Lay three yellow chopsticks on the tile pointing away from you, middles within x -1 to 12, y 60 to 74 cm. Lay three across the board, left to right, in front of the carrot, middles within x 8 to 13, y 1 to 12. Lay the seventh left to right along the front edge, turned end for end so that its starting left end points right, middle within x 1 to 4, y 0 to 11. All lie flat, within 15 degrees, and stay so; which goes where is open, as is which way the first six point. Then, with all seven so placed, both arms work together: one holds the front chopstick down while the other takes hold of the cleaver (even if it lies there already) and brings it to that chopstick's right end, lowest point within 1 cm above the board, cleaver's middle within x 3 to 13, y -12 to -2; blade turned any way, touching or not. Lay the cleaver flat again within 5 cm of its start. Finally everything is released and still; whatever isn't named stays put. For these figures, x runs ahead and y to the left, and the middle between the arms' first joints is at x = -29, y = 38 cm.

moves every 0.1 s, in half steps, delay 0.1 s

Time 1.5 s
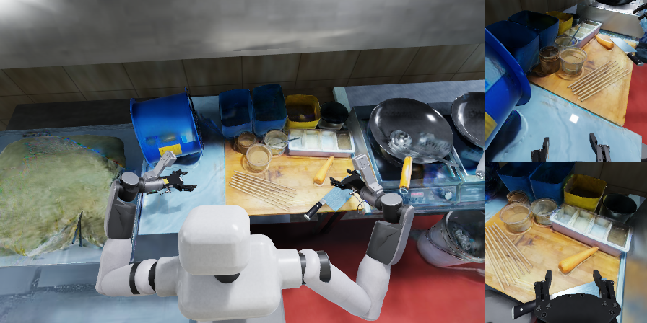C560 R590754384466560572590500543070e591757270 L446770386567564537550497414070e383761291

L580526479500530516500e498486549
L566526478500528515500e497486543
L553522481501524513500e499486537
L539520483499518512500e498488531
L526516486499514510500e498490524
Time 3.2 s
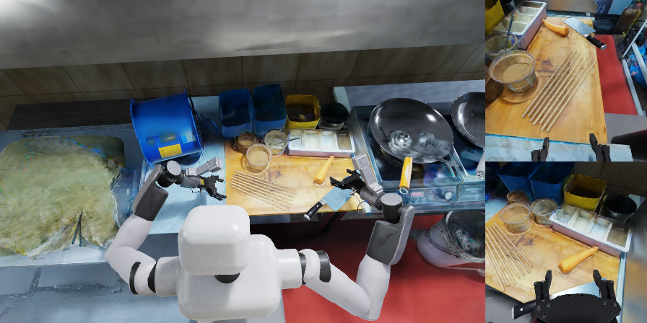C560 R590754384466560572590500543070e591757270 L478779381569572509515498401070e389758313

L644514488495538503500e577480603
L641516481499542510500e584464605
L630522476504542516500e588450599
L611526477507540522500e588440591
L585532485509536527500e585434578
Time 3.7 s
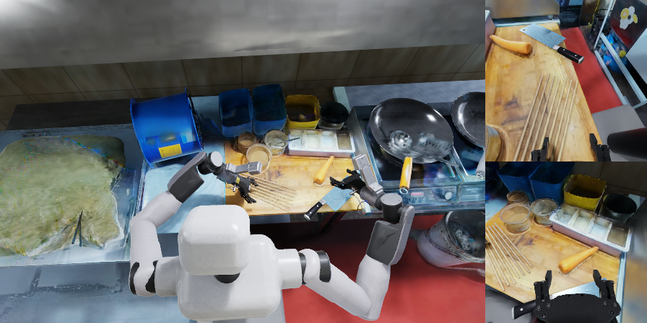C560 R590754384466560572590500543070e591757270 L511785376562577485482496402070e408751335

L562530491514530526500e577434563
L541528500514524524500e563440545
L523520506511518521500e550452531
L511510505507510514500e530470518
L505504503505502505500e511488507
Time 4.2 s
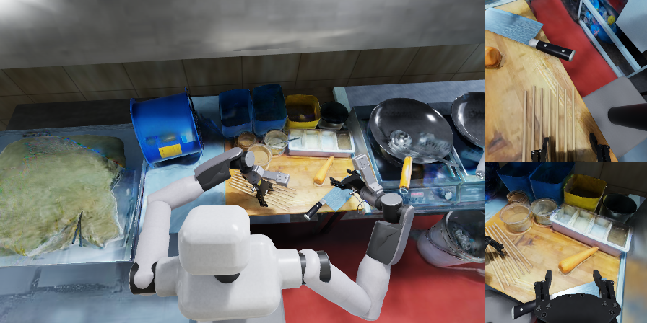C560 R590754384466560572590500543070e591757270 L523791375542589481461499408070e424738348

hold
hold
hold
hold
L503504503498500499474
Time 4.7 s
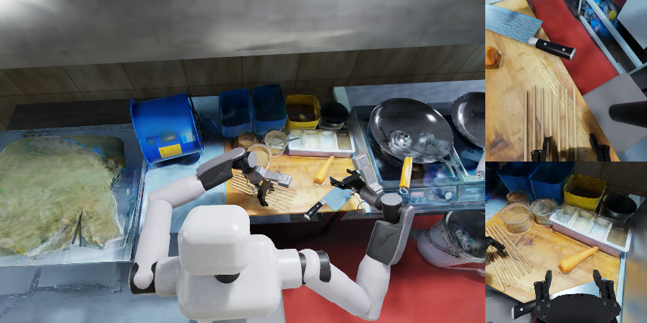C560 R590754384466560572590500543070e591757270 L523792375540590483461500408070e425736349

L505506505498500499474
L505506503500500500482
L504508499e497474510
L502510499e495468513
L492508508
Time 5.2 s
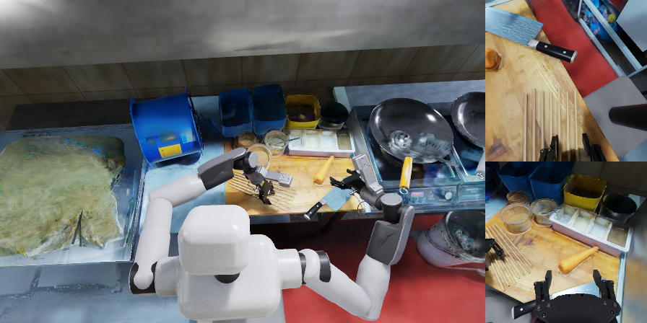C560 R590754384466560572590500543070e591757270 L525793375541589482461499408045e426735350

L495506503
L499506498
L497508495e494480507
L498508493e492474508
L492508500
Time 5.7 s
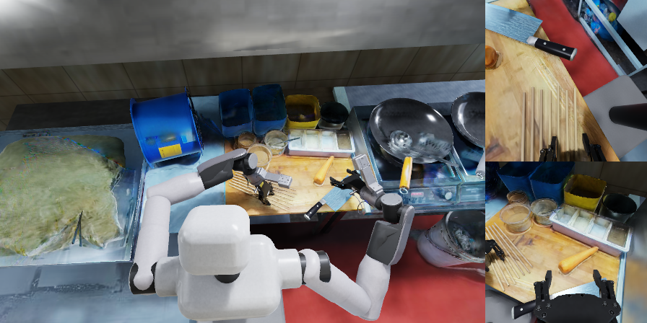C560 R590754384466560572590500543070e591757270 L524795375541590482461499408045e424731351

L495506497
L497506495
L499506496
L499508496e499486504
L499510496e498484506
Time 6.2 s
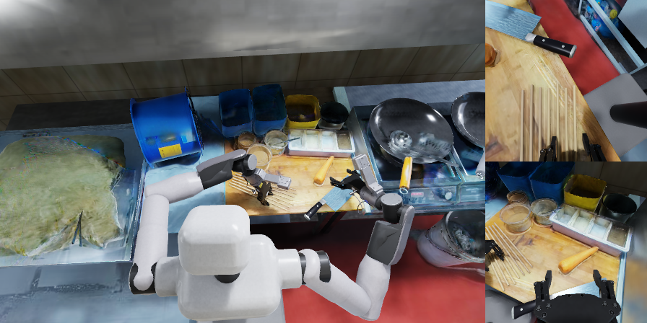C560 R590754384466560572590500543070e591757270 L524796375541589483462500408045e424730352

L494510498
L498504499
hold
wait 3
L501502504500500500494
L504500509500500500494
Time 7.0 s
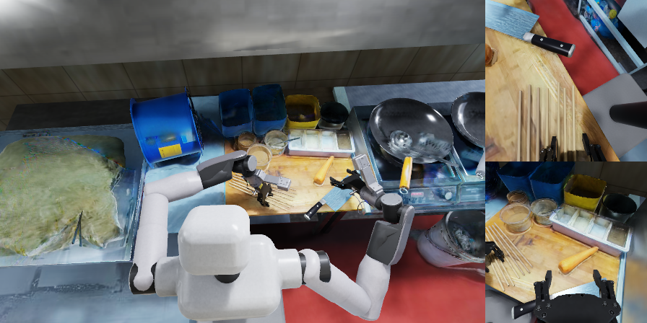C560 R590754384466560572590500543070e591757270 L524797374541590482461500408044e424728352

L505502514499500502488
L506506516500500500488
L504506509500500500488
L499504504500498500488e503490503
L498504499499500502488e501490502
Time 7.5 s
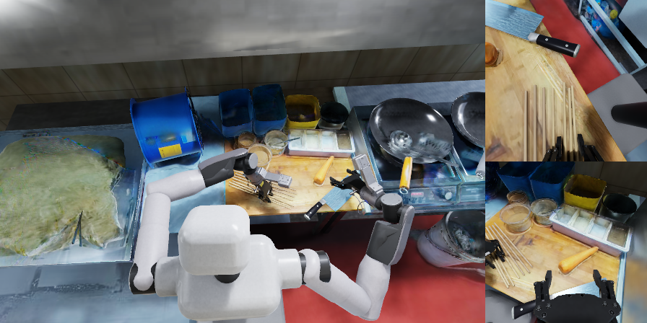C560 R590754384466560572590500543070e591757270 L525797377541589482461500408026e426727352

L496502499499502502488
L501502498500500500490
L501502498500500500490
L501502498500500500494
L501500498500500500494
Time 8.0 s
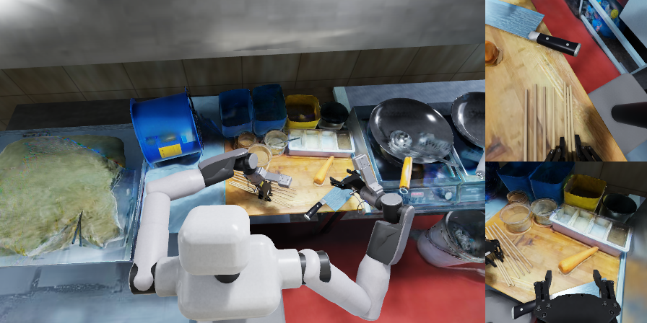C560 R590754384466560572590500543070e591757270 L525797377541590483461500408017e425726353

L501490498500500500494
L501478498500500500504
L500468500
L502464501
L502466501
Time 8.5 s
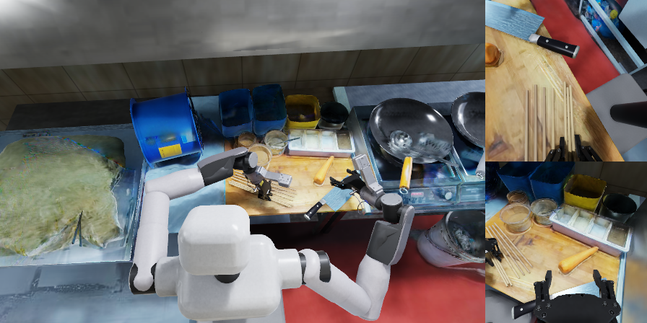C560 R590754384466560572590500543070e591757270 L524793377540590483461500408017e425724353

L504466501e500466506
L504476501e502472507
L498490506
hold
hold
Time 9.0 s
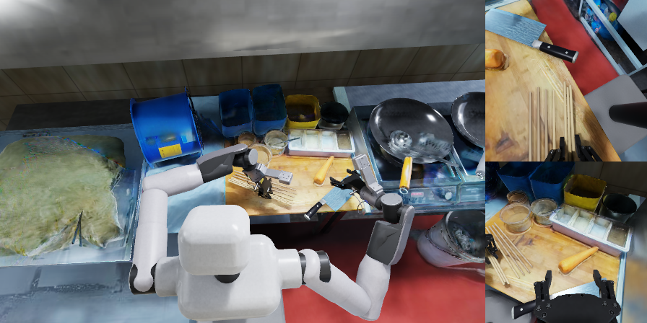C560 R590754384466560572590500543070e591757270 L524789377541590483461500408017e424720354

L502496501
L502496501
L502496501
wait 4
L500500500e500496500
L493498504502498499500e491490502
L482498512505492497500e475480500
L471498517505488497500e461470498
L458498520507484498500e452462496
L446498523509478498500e442456491
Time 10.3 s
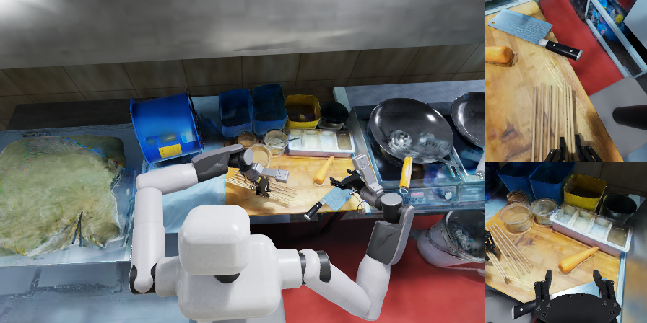C560 R590754384466560572590500543070e591757270 L521788379544589488467503406017e419715354

L432500524507474498500e434450485
L420500521505470497500e431446480
L411502518504466499500e428446473
L401502514503462503500e430448467
L395504508501460504500e431450462
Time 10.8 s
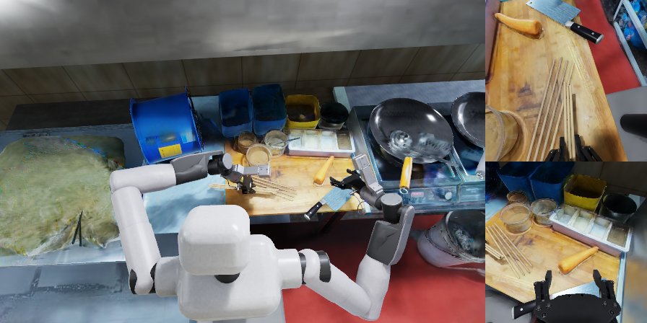C560 R590754384466560572590500543070e591757270 L504787384548587504493509401017e403704349

L394504503501458504500e434454458
L396506496499460504500e439460455
L400508486497462505500e446466455
L411506485497466505500e455472459
L426506483497472505500e463478466
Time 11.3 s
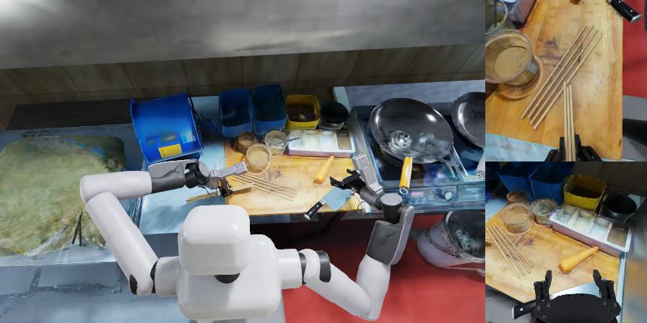C560 R590754384466560572590500543070e591757270 L478789383540589521531508405017e388693339

L444504485499478504500e474486473
L466504489499486504500e484492483
L487502495e493498494
L496502499
hold
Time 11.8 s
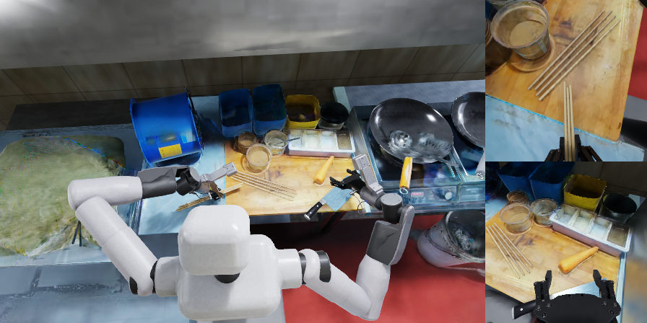C560 R590754384466560572590500543070e591757270 L471789381536590524541508409017e383691334

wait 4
L493500502501496498500e495500495
L480498513502484494500e483502485
L459496524503468490500e472504472
L436494533504452486500e461504459
L410496535504438486500e455506449
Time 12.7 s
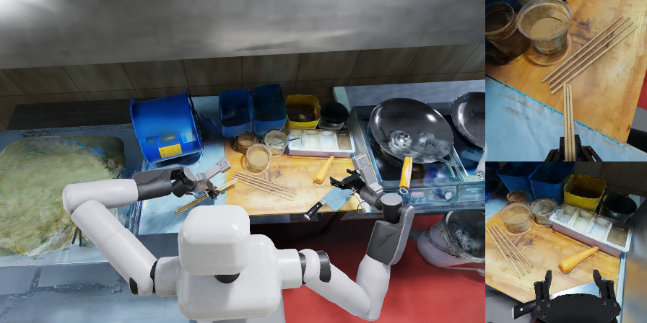C560 R590754384466560572590500543070e591757270 L465789385536588531556507417017e380692331

L387502529501428490500e453510442
L371510512498424493500e454512437
L366516492493424494500e457514435
L371522473490428497500e463514437
L388522463490438499500e471514445
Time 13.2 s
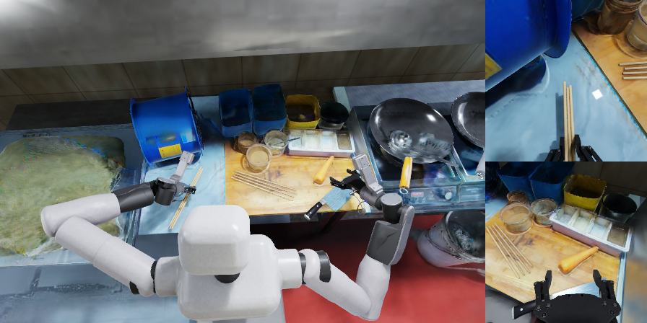C560 R590754384466560572590500543070e591757270 L435791388515587547595501469017e369694317

L417520460490454499500e478512457
L450512470492472500500e487508472
L481504487498488499500e495504488
hold
hold
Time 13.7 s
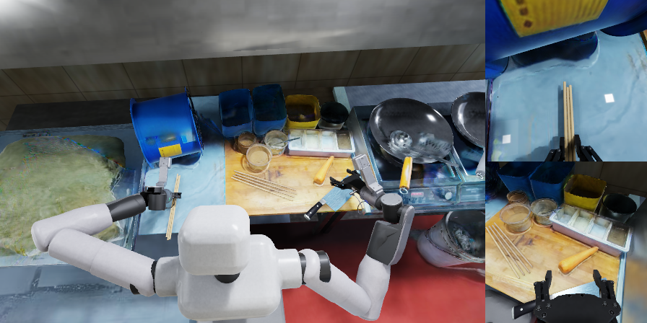C560 R590754384466560572590500543070e591757270 L420794382502590544600499498017e365697309

hold
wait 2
L500510500
L500520500
L501522498
Re513476481 L501516498e495530497
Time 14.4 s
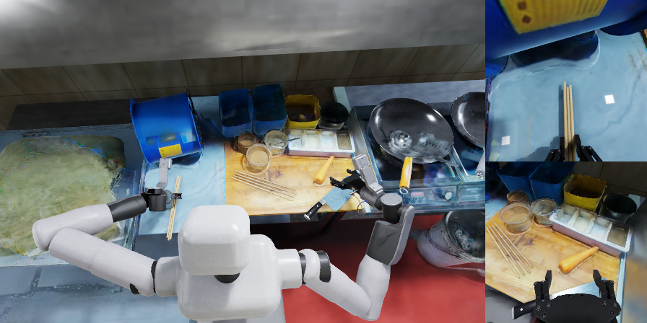C560 R590754384466560572590500543070e591757270 L420796382502589545600499498017e365697309

Re519470476 L500512500e492536492
R503506497 L501514498
R502504499 L501514498
L500508500
Re510478484 Le497516495
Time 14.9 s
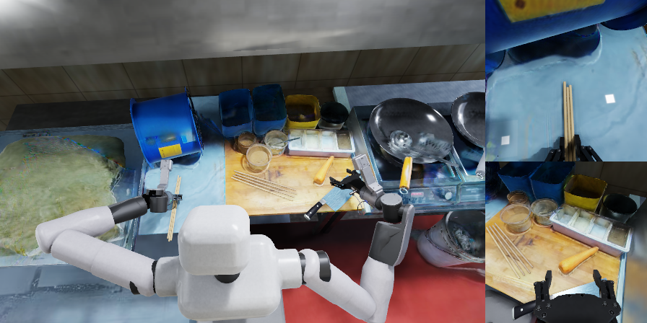C560 R590754384466560572590500543070e594753267 L420799382501589545600499498017e364702309

R500500500500500500494e513476483 L500500500498502499514e496518493
R503506497499500498494 L501498498498500499513
R502504499498500499488 L500492500500500500509
R502502499500500500488 L501488498
R502500499500500500488 L500486500
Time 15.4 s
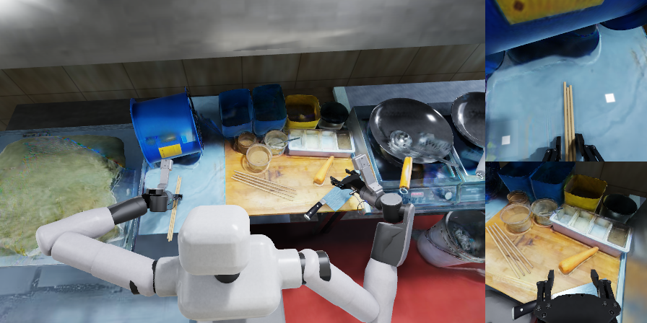C560 R590754384466560572590500543060e595750265 L419798382502590544600500497029e364704308

R501500498500500500489e507484489 L501488502
R500500500500500500492e509482490 L502488501
R502504499 L500490500
L500490500
L500490500
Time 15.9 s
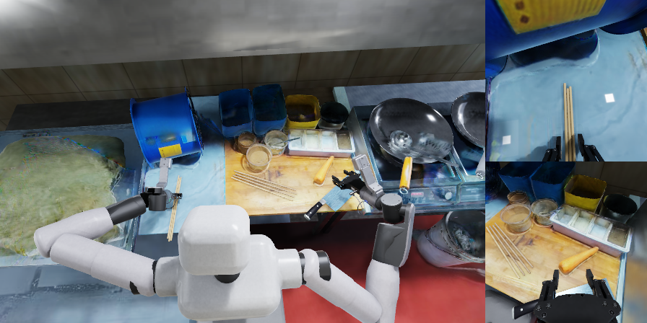C560 R590754384466560572590500543046e596748264 L419796382502590544600500497029e363703306

L502490501
L502492501
L502492501
Re505488495 L500492500
Re506488493 L500490500
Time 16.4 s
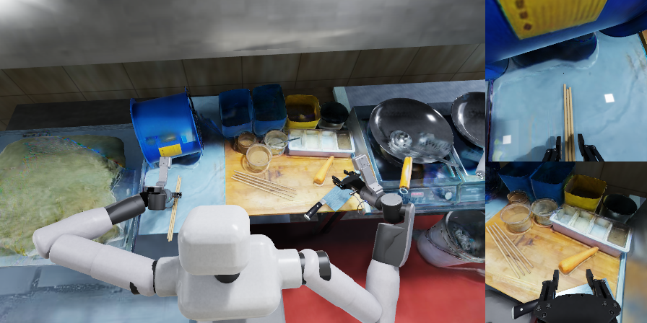C560 R590754384465559573590500543046e596748264 L419793382502590544600500497029e363703306

L500490500
L502490501
L502492501
L502494501
hold
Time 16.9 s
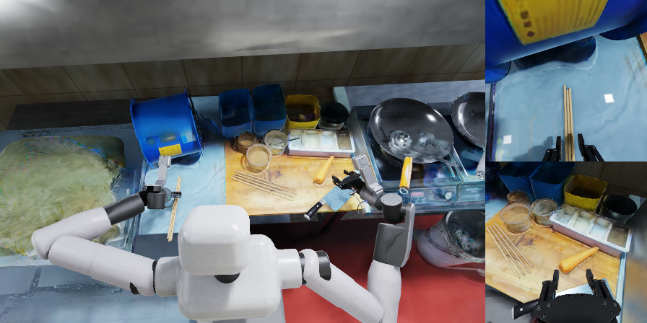C560 R590754384466560572590500543046e597746263 L420792382502590544600500497029e363702305

hold
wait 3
R490502508499494498500e508494508
R467512523499476487500e525482529
R437528535498452475500e544462555
R423548536493436463500e555442576
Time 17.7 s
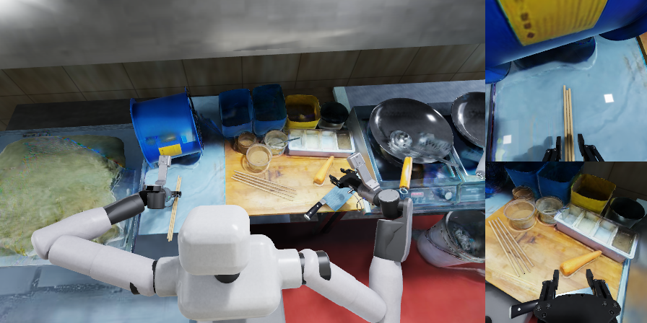C560 R585756387461562568584494554046e600743267 L420791382502590544600499497029e363702305

R433566520485426453500e555424589
R461576498481426447500e549412589
R497574481477434446500e536412577
R522562473477448453500e524424560
R526536480485468469500e511450536
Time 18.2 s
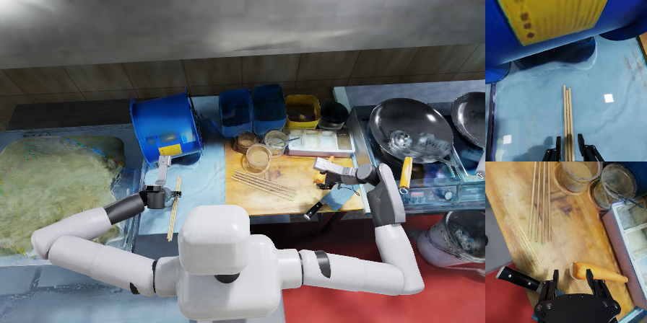C560 R575773387462587531532481593046e611726285 L420791382502590544600499497029e363702305

R515514491493488488500e504478516
R504504499
hold
hold
hold
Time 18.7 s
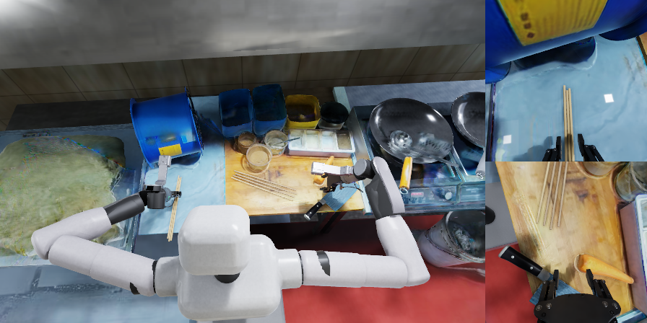C560 R578776386467592523521483596046e612720290 L420791382502590544600499497029e363702305

hold
R496502499502494494500e501496502
R488510497503474482500e504476516
R480520491505450466500e504446532
R484528481504430453500e503420542
R491536463497420450500e497406545
R504542445488422451500e491400543
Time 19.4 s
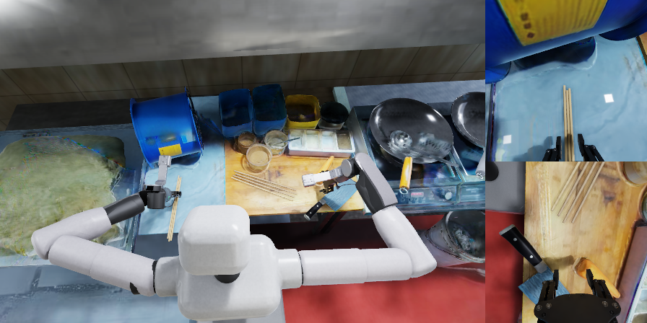C560 R574782383486598516473481594046e612707296 L420791382502590544600499497029e363702305

R528528439487424453500e486396531
R534510447487442463500e482414520
R526506463491468479500e487450511
R510502484496486491500e495478505
R502500494
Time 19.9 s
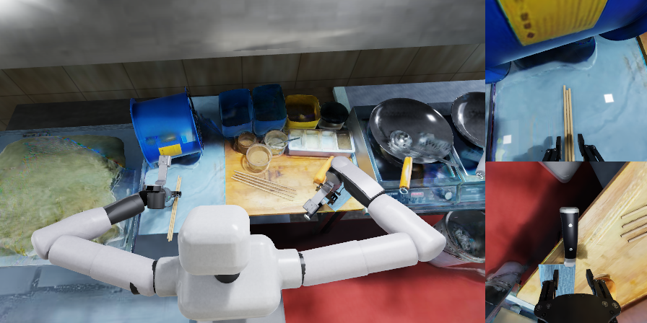C560 R579786372507600506434500575046e610691301 L420791382502590544600499497029e363702305

hold
hold
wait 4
R498512499
R497524497500502500500
R495532495e494490517
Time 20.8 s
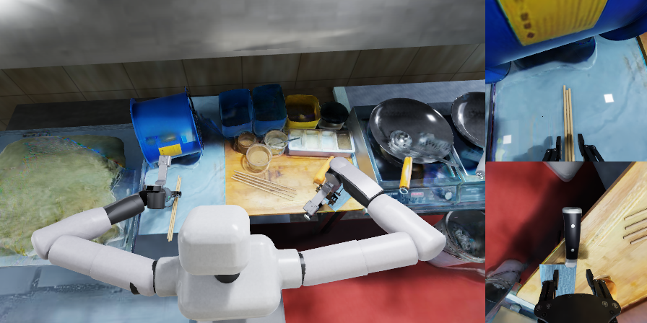C560 R579788372508600506433501574046e610691302 L420791382502590544600499497029e363702305

R494532492498502499500e494488517
R498530491
R496532493498502499500
R497526495
R499518496
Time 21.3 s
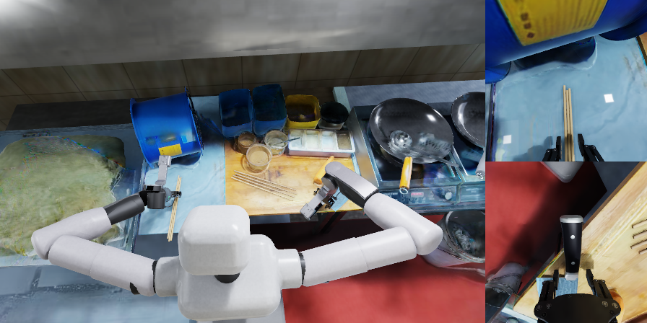C560 R578795371508600505435501576046e609690305 L420791382502590544600499497029e363702305

R502510501
R501506502
R501502502502500501460e503508497
R502502501502500501460e503508495
R500500500500502500466
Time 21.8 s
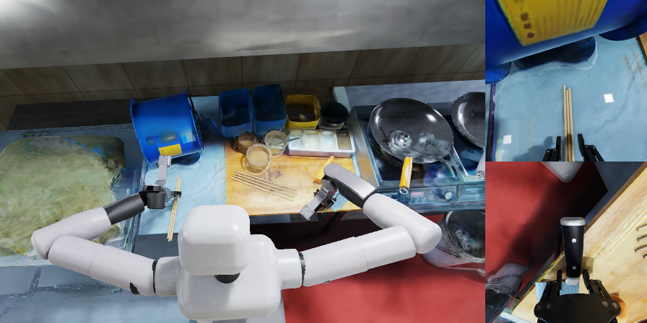C560 R578797371508600506435501576030e609691306 L420791382502590544600499497029e363702305

R500500500500500500476
R500500500500500500476
R500500500500500500476
R500496500
R502492501500498500490
R511492499500488500490
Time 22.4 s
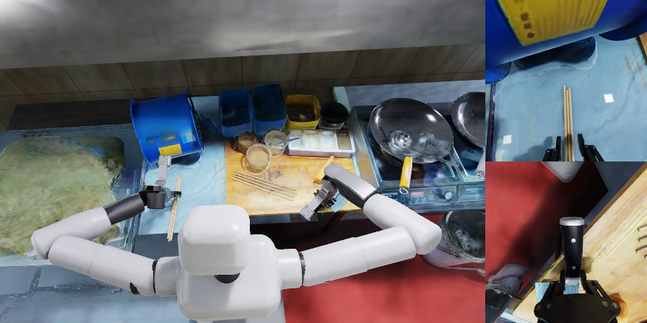C560 R578797370508600505434501575025e609691305 L420791382502590544600499497029e363702305

R517494498500480500490
R522496495502476501490
R525496498502476501490
R523494498502476501490
R527494499502474501490
